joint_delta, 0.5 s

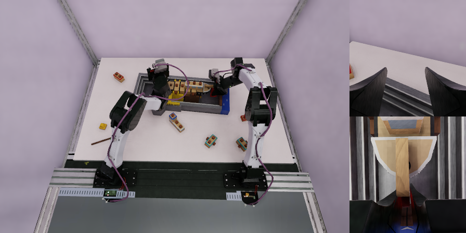R joints 2 132 109 -58 -49 -78, 466 -183 58, 7 76 -65, 100 -9 0, 10. L joints -30 129 76 67 -50 10, 557 141 169, 92 35 17, 35 -94 0, 60. Camera -168 6 935, 48 2 -88, 2 -100 -2

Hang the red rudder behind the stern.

R501508497508499502490 L500500500500500500499
